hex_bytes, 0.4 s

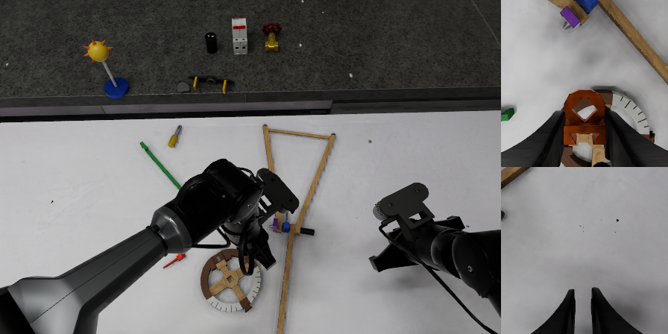R 255 584 180, -4 91 42, 90 -14 41, 8. L -4 607 183, 10 99 5, 59 -2 -81, 27. Camera 710, 0 88 48, 100 0 0

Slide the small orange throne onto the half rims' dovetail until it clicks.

8057FF800800800800EBC7648DF7E7778807B96FFF
